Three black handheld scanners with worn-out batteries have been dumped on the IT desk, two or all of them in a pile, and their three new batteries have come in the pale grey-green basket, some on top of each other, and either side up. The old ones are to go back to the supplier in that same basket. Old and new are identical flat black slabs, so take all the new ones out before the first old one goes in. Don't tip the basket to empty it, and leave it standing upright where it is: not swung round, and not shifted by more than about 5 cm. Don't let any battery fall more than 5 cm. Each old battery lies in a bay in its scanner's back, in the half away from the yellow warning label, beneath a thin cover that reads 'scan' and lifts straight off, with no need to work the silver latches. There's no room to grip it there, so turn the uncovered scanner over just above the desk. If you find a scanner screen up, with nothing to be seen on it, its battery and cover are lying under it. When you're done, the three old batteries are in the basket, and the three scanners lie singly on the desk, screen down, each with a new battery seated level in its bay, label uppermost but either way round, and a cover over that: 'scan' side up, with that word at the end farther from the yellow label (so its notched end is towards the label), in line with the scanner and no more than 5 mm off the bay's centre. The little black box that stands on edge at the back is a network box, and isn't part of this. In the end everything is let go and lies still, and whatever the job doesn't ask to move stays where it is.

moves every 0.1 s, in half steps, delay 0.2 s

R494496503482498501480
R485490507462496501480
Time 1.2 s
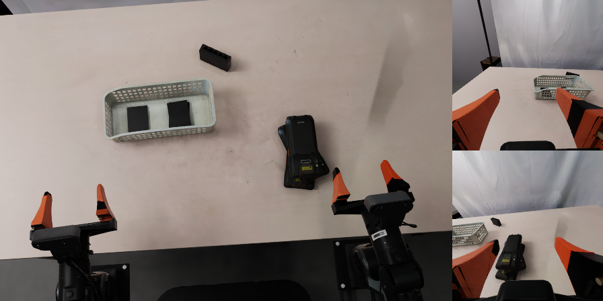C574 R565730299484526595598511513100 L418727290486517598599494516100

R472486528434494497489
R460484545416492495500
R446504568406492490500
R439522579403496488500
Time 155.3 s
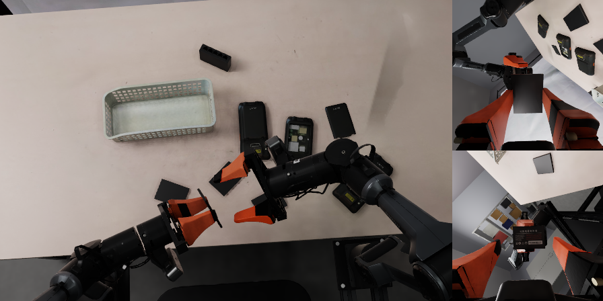C574 R498716285409536477541564436094 L490719279591504542471578555052

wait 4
R487502491
R475506484
R463512481500500502500
R459516485
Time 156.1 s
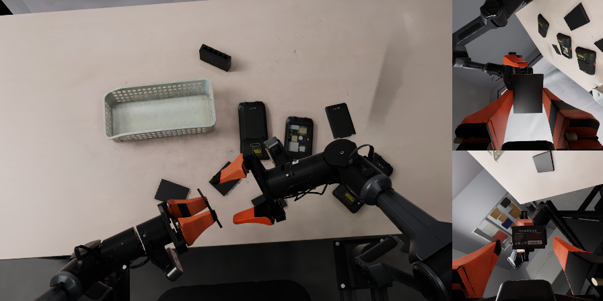C574 R497716284409535476542564436094 L490719279590504542471578555052

R463518489
R470518494
R484514499
R494508501
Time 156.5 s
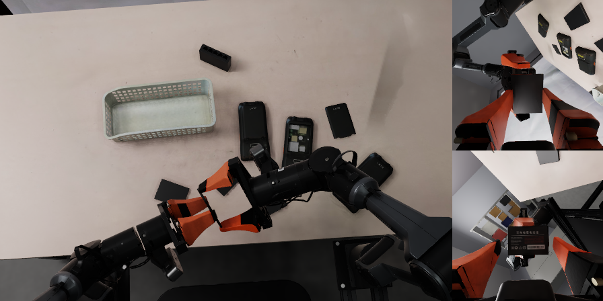C574 R490718281409534475541565436094 L490719279590504542471578555052

R500506504
R500506504
R502506504
R502504504
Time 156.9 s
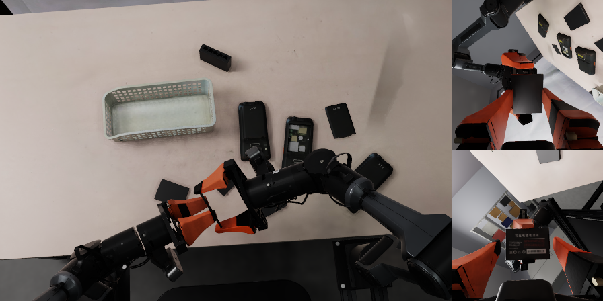C574 R489719280409534476541565436094 L490719279590504542471578555052

R502504502502502498460
R502504502500500500460
R502502500500500500473
R500500498500500500482
R500500498500500500482
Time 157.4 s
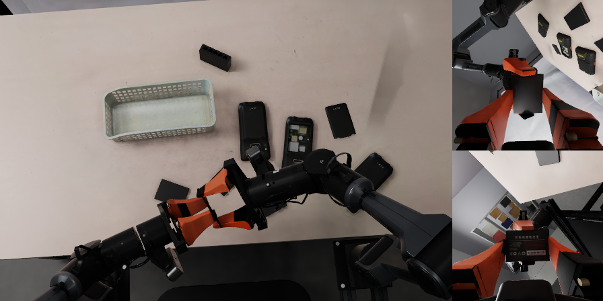C574 R489719281409535477541565436072 L490719279590504543470578555052

R500502498500500500482
hold
hold
hold
hold
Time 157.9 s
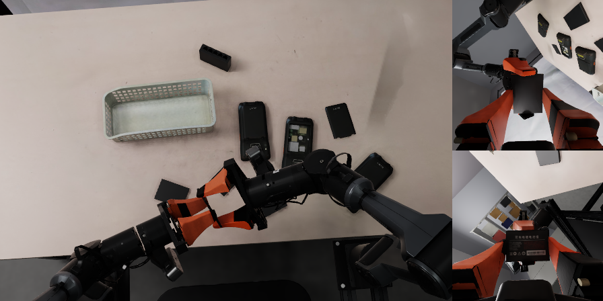C574 R489719281409534477541565436072 L490719279590504543470578556052

L500500500498500500518
L500500500498500500518
L500500502498500500513
hold
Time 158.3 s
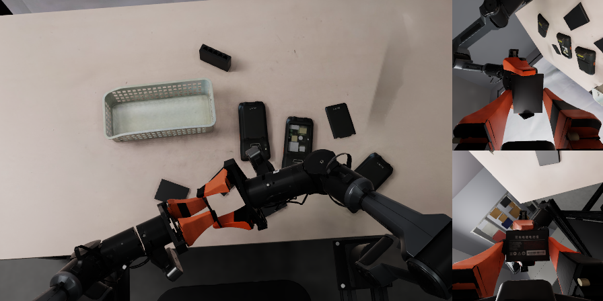C574 R489719281409535477541565436072 L490719279590504543470578555060

R500496500
R500496500
R500496500
R500496500
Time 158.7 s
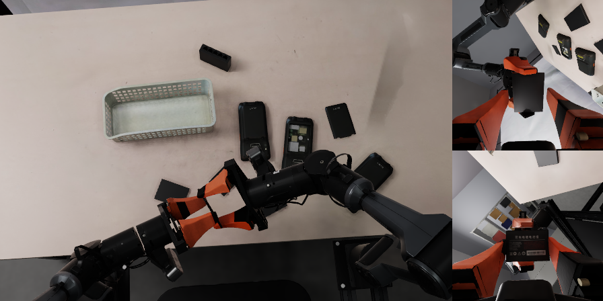C574 R489720281409535477541565436072 L490719279590504542471579555067

R524488506 L490500497
R545480512 L479500492
R564500523519490492490 L469498483
R572528530536482483490 L466500475
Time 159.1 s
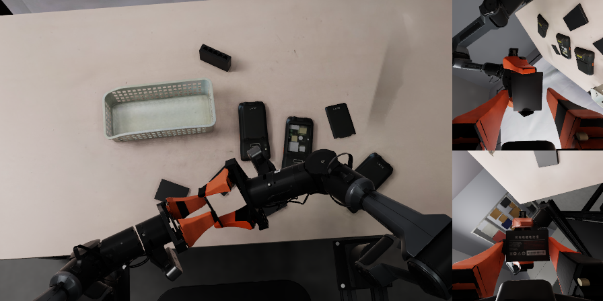C574 R491719282409535478540565436072 L488719280590505544470578554067

R567566542560468473490 L474486474498502500525
R560586551577460468490 L482470476498504502525
R559598559583450465490 L482464527476486494514
R563604567583446463490 L473466578457468486500
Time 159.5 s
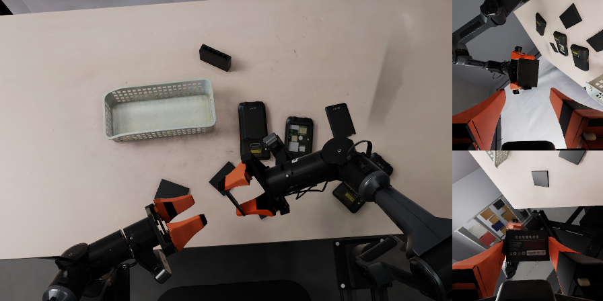C574 R500724287415547477553572455072 L484717278590504544470578555084

R570600576581442463490 L462486615440450479500
R576594581579438462490 L455502631432442474500
R579586585575432462490 L449522628426438470500
R583580587573428462490 L448534622424436468500
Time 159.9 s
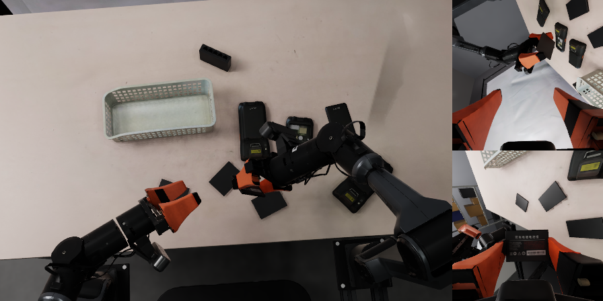C574 R509739295434572479572569507072 L480712289582509556468589532092

R585574591567424463490 L449546608424436468500
R587568593565422463490 L450556596424436468500
R588560596559418461490 L451566580427436466500
R588554598557416461490 L452574566427436466500
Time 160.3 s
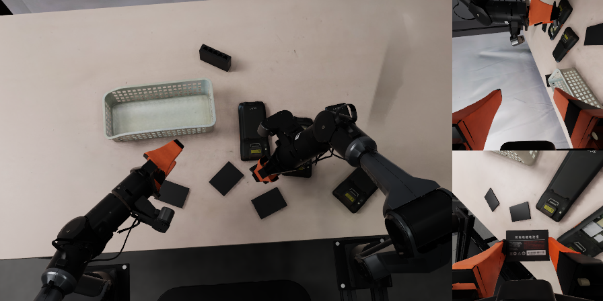C574 R522751307456589488569542558072 L471716310562524575481597485092

R584546597551416460490 L458582549426436468500
R582542597545416462490 L463584537426434468500
R565530582535432469490 L468590519428434470500
R551520564526446474490 L473594506428432472500
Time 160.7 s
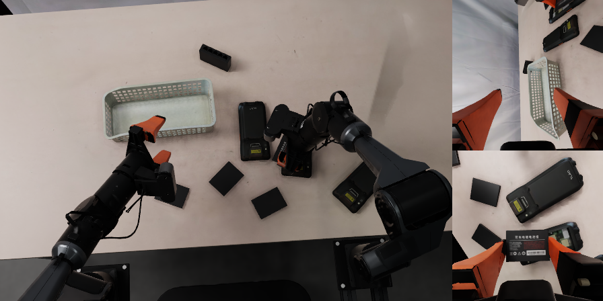C574 R534760320478598498538510592072 L463729322540547579509583445092

R531510541517468485490 L479596486428432474500
R518504526511484493490 L486594473428432478500
R509502517506496497490 L494592455427430480500
R505500514 L499590444427430484500
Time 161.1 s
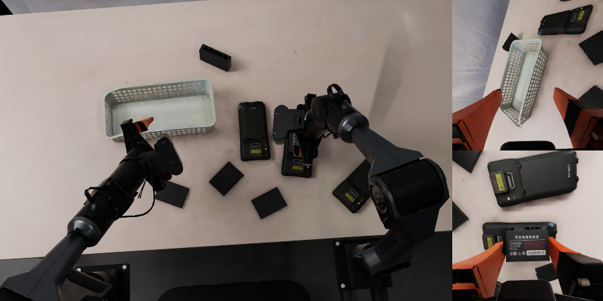C574 R542764328489599506510495599072 L458746323519574564549550428092

R505500512 L506584428427430488500
R505500512 L513578415426430492500
R503500508 L520566403428432496500
R503500506 L525558398430434498500
